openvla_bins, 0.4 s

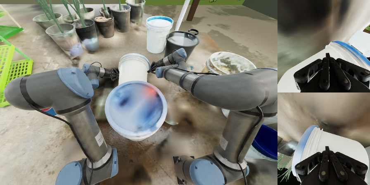R 92 -193 843, -69 27 67, 13 96 -25, 0. L -193 -166 917, 68 6 73, 10 -99 -2, 0. Camera 767, 0 -57 -82

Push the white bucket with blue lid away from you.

134 119 135 128 128 128 0 129 111 103 128 128 128 0
